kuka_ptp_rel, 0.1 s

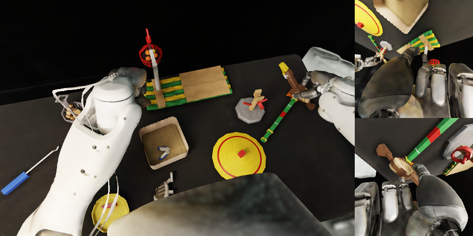R joints 50 -59 36 70 -92 8 -31, 532 -473 45, 18 9 -98, -60 80 -4, 41, tips -58 -65 202, -54 -115 201, -28 -75 100, -8 -78 94, 10 -86 82. L joints 52 -18 51 89 -125 48 -33, 547 55 167, 7 -14 -99, 99 13 5, 15, tips -44 84 192, -43 106 192, -26 77 97, -6 80 93, 13 86 84. Camera 180 34 788, 41 -8 -91, -20 -98 0

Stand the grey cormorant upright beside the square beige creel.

R: PTP_REL {A1 0.17, A2 -1.20, A3 0.46, A4 1.70, A5 0.64, A6 0.95, A7 -0.71}
R: GRIP(43.6)
L: GRIP(15.8)
